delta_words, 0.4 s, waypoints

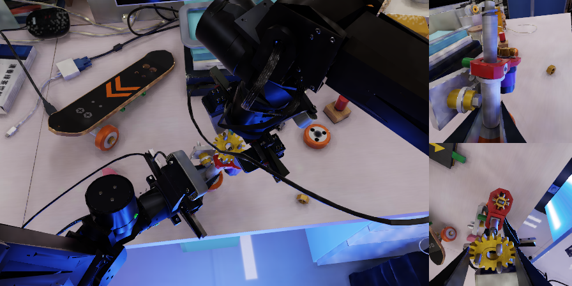R 22 418 233, -21 97 7, 48 17 -86, 48. L -7 529 240, 79 19 59, 56 19 -81, 18. Camera 605, 0 87 49, 100 0 0

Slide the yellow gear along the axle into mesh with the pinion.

R right 8 down 5 away 5 tipnear 2 cw 1 tipleft 5 close 44 L right 0 close 18
